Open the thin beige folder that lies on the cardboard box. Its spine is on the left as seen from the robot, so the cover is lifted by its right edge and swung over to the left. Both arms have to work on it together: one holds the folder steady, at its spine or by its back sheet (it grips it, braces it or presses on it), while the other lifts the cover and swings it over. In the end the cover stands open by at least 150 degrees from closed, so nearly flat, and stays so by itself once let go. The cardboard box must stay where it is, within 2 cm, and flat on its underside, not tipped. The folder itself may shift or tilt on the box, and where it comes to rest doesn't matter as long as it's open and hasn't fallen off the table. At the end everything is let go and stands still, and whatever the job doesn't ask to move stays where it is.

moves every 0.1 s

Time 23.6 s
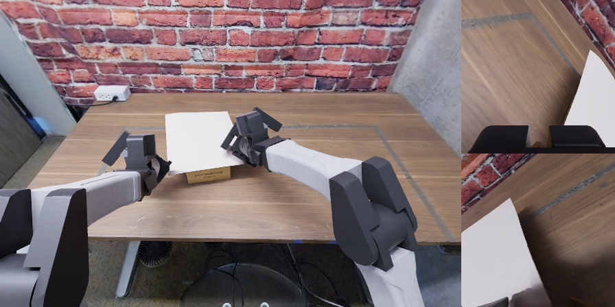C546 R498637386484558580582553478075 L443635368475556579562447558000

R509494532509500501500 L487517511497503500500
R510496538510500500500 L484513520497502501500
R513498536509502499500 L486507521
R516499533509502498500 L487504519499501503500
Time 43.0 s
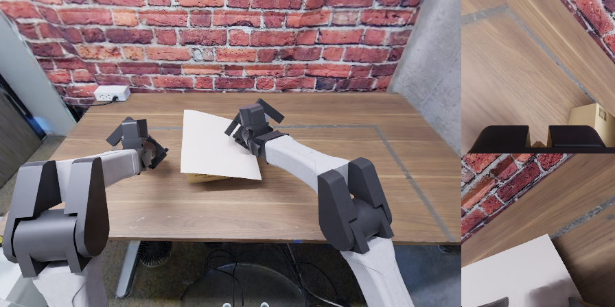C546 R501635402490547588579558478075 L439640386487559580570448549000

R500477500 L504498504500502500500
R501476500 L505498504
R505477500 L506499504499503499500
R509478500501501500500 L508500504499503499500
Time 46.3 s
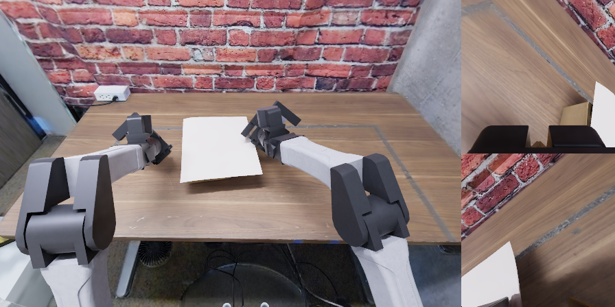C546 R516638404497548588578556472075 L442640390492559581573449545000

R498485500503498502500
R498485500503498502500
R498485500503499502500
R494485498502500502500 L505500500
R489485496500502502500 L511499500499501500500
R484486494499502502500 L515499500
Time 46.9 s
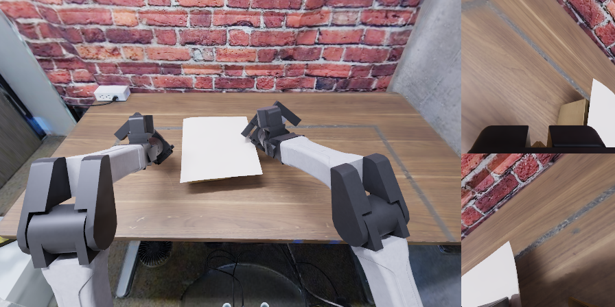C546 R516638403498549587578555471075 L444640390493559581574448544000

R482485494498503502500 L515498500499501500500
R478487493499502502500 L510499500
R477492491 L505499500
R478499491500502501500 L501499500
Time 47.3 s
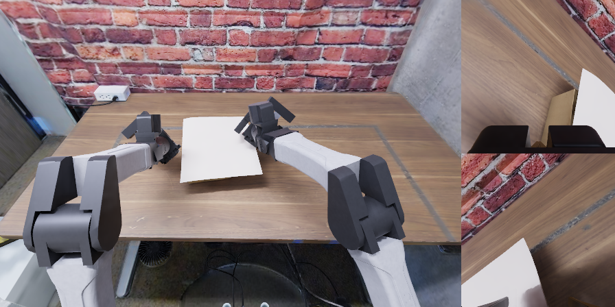C546 R510634402498549587577556471075 L449640390496559580575449542000

R481501491
R485500494501502501500 L498498501
R487499495502501501500 L497498501
R488499496 L498498501
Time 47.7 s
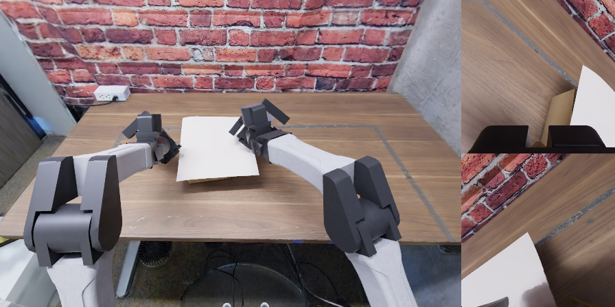C546 R506634400499548587577556470075 L449640390495559580575449542000

R486499496503500502500 L499499501
R483499495503500502500 L499498501
R481499495503499502500 L500498501
R479498495503498503500 L500498501
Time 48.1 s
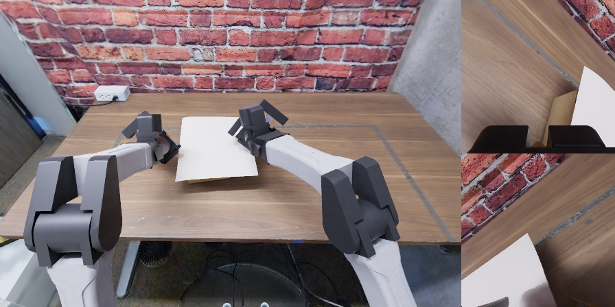C546 R506634400501548588578555469075 L449640390494560580575450543000

R480498495503498503500 L501498501
R481498496503498503500 L502498501
R482499496503497503500 L502498501
R482499495502497504500 L502498501
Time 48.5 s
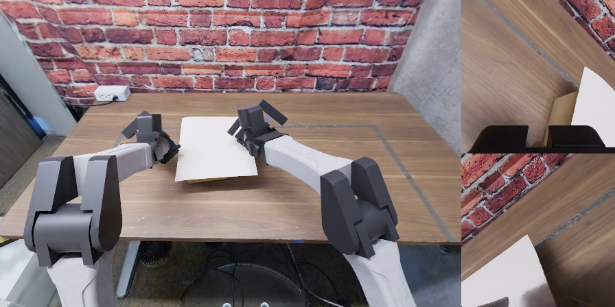C546 R506633400503546589578555469075 L448640390493560580575450544000

R482500495502497504500 L502497501
R482499495502497503500 L503498501
R481499495502497504500 L503498501
R482499495502497504500 L503498501
R482499495502497504500 L503498501
R481499495502497504500 L503498500
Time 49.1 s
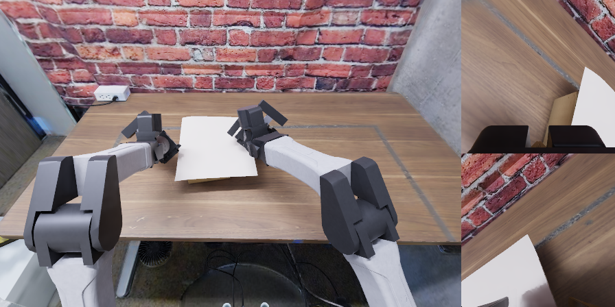C546 R506634400503546589578555469075 L448640391493560580575450544000

R481498495502497504500 L503498500
R481498495502497504500 L502499500
R481498495502497504500 L502499500
R481498495502496504500 L502499500
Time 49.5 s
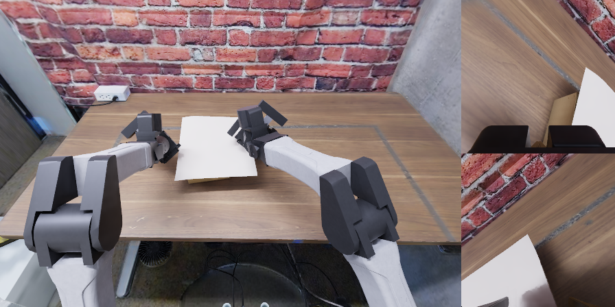C546 R506634400503546589578555469075 L448640391493560580574450544000

R482498496501497504500 L503499500
R484497496501497503500 L504499500
R484496496501497503500 L504500499
R484496496501497503500 L504500499
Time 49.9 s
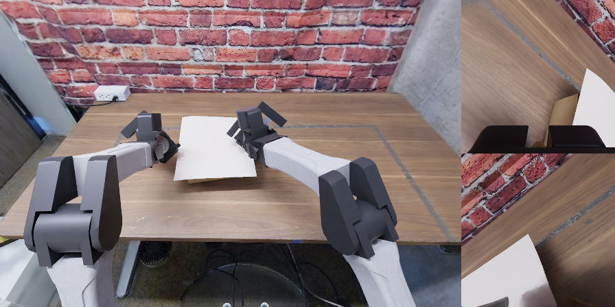C546 R506634400503546589578555469075 L448640391492559580574450545000

R484496497501496504500 L505500499
R485496497501496504500 L505500499
R484496497501496504500 L505499499
R484496497501496504500 L504500499
R484496496501496504500 L504500499
R484496497501496504500 L505500499
R484496497501496504500 L505500499
R485491497500497504500 L505499499
R485487497500497504500 L506499499
R485486497500497504500 L506499499
R485483497500497504500 L506499499
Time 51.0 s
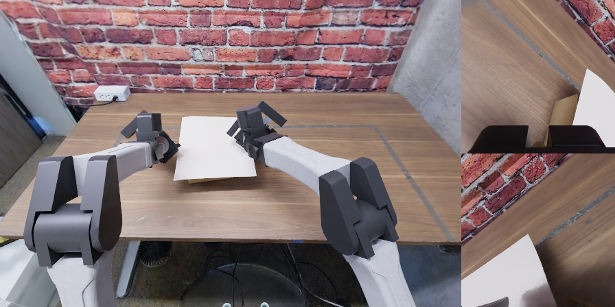C546 R505634400503546589577555469075 L448640391491559580574450545000

R485482497500497503500 L507499500
R485480497500497503500 L507499500
R485481497500497504500 L507498500
R485483497499497504500 L507498500
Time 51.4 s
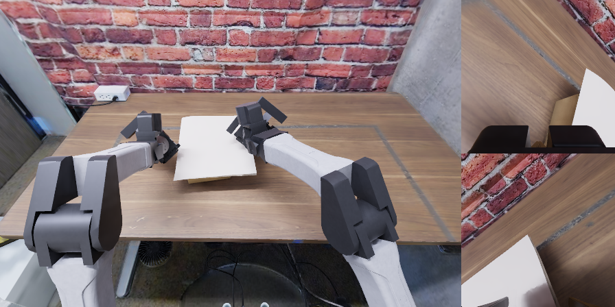C546 R505631400504547588577555468075 L448640390491560580574450545000

R486484496499497504500 L508498500
R486486496499497504500 L508497501
R486491496499496503500 L508497501501502498500
R486493496499496503500 L508497501501503498500
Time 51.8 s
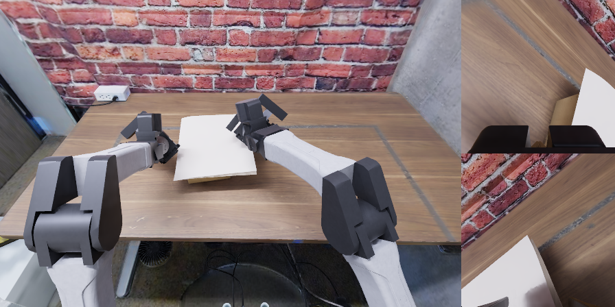C546 R505629400504547588577555468075 L448640390491560579574450546000

R486493496500496503500 L508497501501503498500
R486493496500496503500 L508497501501503498500
R486494496500496503500 L508497501501503498500
R486493496500496503500 L508497501501503498500
R486494496500496503500 L508497501501503499500
R486494496500496503500 L507497501
R486494496500496503500 L507497501
R486493496500496503500 L507497501
R486494496500496503500 L507498501
R486494496500496503500 L507498501
R486493496500496503500 L507498500
R486493496500496503500 L507499500
R486493497500496503500 L507499500
R486493497500496503500 L507499500
R486493497500496503500 L507499500
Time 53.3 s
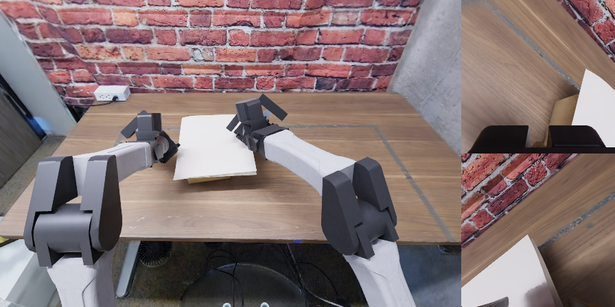C546 R505629400504547588577554467075 L448640391491560580574450546000

R486493497500497503500 L506499500
R486492497500496504500 L506499500
R487493497501497504500 L506499500
R486496497500497504500 L506499500
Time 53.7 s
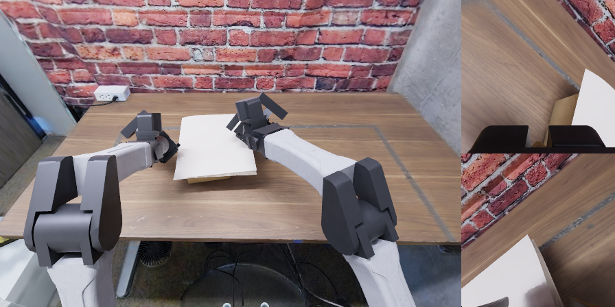C546 R505628400504548588577554467075 L448640391492560580574450545000

R486496497500497504500 L506499500
R487496497500497504500 L506499500
R486495497501497504500 L505499500
R486495497501497504500 L505499500
R486495497501496504500 L504499500
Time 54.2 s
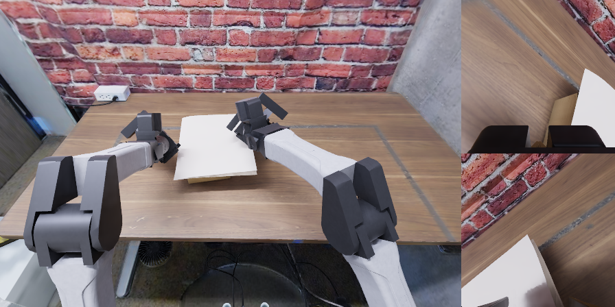C546 R506629400504548588577554467075 L448640391492560580574450545000

R486495497501496504500 L504499500
R485495497501496504500 L504499500
R485495497501496504500 L504499500
R485495497501496504500 L503499500
R485495497501496504500 L503499500
R485495497501496504500 L503499500
R485495497501496504500 L503499500
R486495497501496504500 L503499500
R486495497501497504500 L503499500
R487495497501497503500 L503499500
R487495497501497503500 L503499500
R487495497501497503500 L503499500
R487495497501497503500 L503499500
R487490497501497503500 L503499500
R486484497501497503500 L503499500
R486478497501497503500 L503499500
R486474497501496503500 L503499500
R487478496501497503500 L502499500
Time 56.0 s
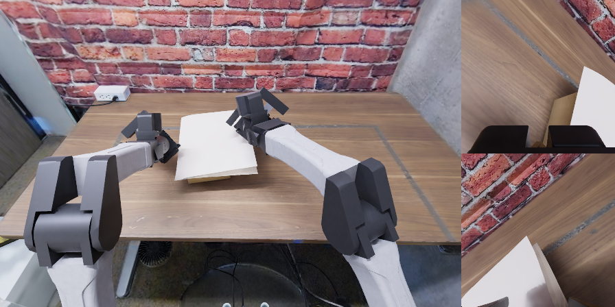C546 R505624401504546589577555468075 L448640391493560580574450544000

R488485494499496502500 L502499500
R489490492497496502500 L502499500
R489490492497496501500 L502499500
R488491492498496501500
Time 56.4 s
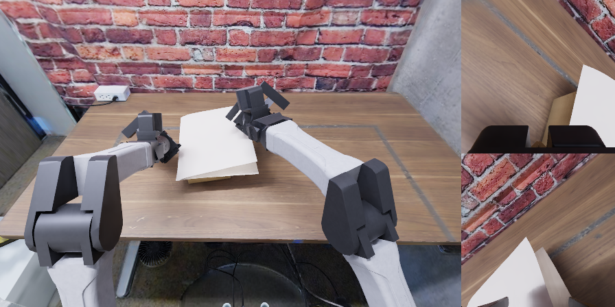C546 R505618402503544590576557469075 L449640391493560580574450544000

R489494492497497501500
R489498491496497501500
R489500491496497501500
R489504491496496500500
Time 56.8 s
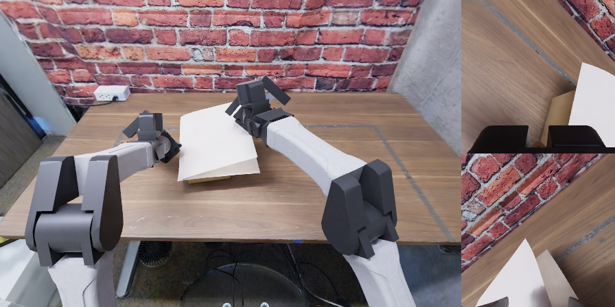C546 R504615402503543590575559470075 L450640391494560580575450544000

R490510490495496499500 L498499501
R490511490495496499500 L498499500
R490511490495496499500 L498499501
R490511490495496499500 L498499501
R490511490495496499500 L498499500
R490511490495496499500 L498499501
R491510490495497499500 L498499500
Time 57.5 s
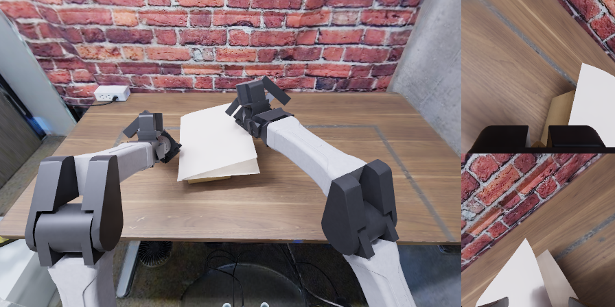C546 R505615402503543590576558470075 L450640391494560580575450544000

R491509491496497500500 L498499500
R490507492496497500500 L498499501
R490506493497497500500 L498499501
R490506493497497500500 L498499501
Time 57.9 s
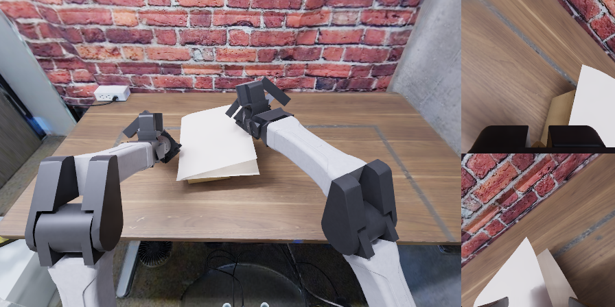C546 R505616401503545589576557469075 L450640391494560580575450544000

R490505494498497501500 L498499500
R490504494498497501500 L498499500
R490504494498497501500 L498499501
R490504494498497501500 L498500500
R490504494498497501500 L498499501
R490504494498497501500 L498499501
R490504494498497501500 L498499501
R490504494498497501500 L498499500
R490504494498497501500 L498499501
R489504494498497501500 L496501500
R489503494498497501500 L494503500502499499500
R489503494498497501500 L492504500
R489503494498497501500 L490504500
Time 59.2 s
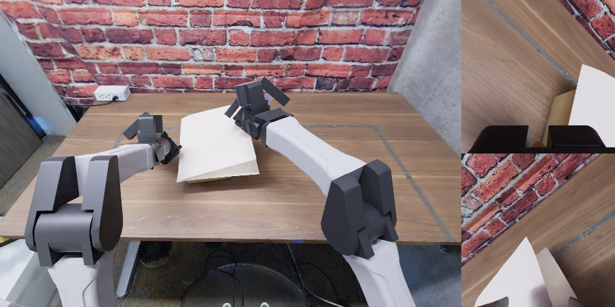C546 R504616401503545589576557469075 L449641390494560580574449544000

R492503495498497501500 L486501501
R496503497498497501500 L484502500
R501502499498498501500 L481502499
R508502501 L479503498499499501500
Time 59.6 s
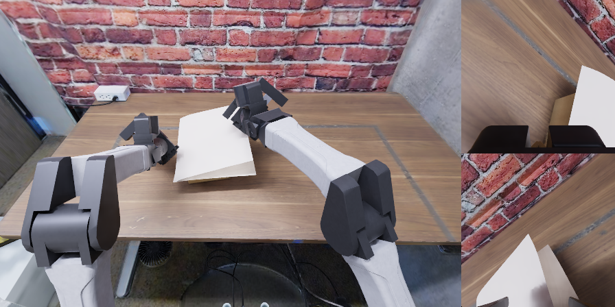C546 R502617400500546589577557471075 L448641390495559581574447543000

R518501504497501500500 L476503497498499502500
R527500507497502499500 L472502496497498502500
R537500511497503499500 L471501495496497502500
R544498515498505498500 L470501495495496503500
